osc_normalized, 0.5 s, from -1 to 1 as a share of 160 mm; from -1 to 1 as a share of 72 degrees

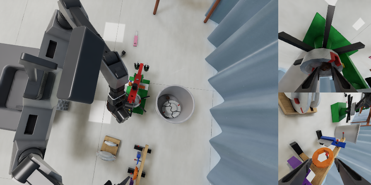R 346 -454 187, 55 55 -63, 27 59 76, 53. L 309 8 186, 49 35 -80, -56 82 2, 25. Camera 365 -89 1080, -2 16 -99, 99 15 0

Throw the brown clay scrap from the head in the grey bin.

[-0.047, 0.041, 0.061, 0.047, 0.107, -0.134, 0.33, -0.220, 0.128, 0.302, 0.010, -0.038, 0.044, 1.00]
